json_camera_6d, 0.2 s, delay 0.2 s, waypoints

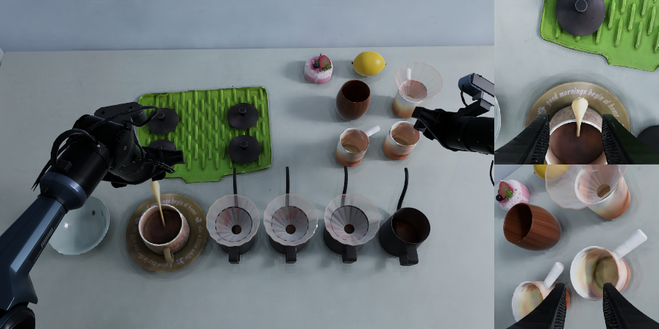R 347 -72 822, -22 -17 96, 88 39 27, 27. L -187 17 783, 0 23 97, 98 -18 4, 41. Camera 862, -4 -44 -90
{"right": {"position": [0.347, -0.072, 0.822], "rotation": [0.418, -0.906, -0.065, 0.881, 0.386, 0.274], "gripper": 0.027}, "left": {"position": [-0.187, 0.017, 0.783], "rotation": [-0.187, -0.956, 0.225, 0.982, -0.182, 0.043], "gripper": 0.041}}

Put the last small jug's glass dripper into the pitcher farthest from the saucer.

{"right": {"position": [0.383, -0.127, 0.845], "rotation": [0.425, -0.903, -0.065, 0.878, 0.394, 0.270], "gripper": 0.028}, "left": {"position": [-0.187, 0.017, 0.783], "rotation": [-0.185, -0.956, 0.227, 0.983, -0.181, 0.039], "gripper": 0.040}}
